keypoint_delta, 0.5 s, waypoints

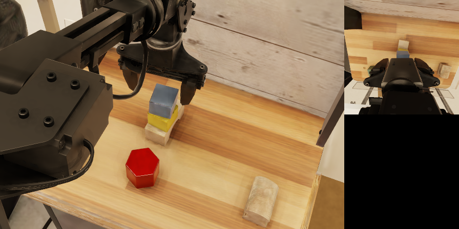R -13 530 340, -1 100 0, 96 1 -28, 55. Camera 640, 0 87 49, 100 0 0

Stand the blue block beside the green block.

R500529497500501510506501501
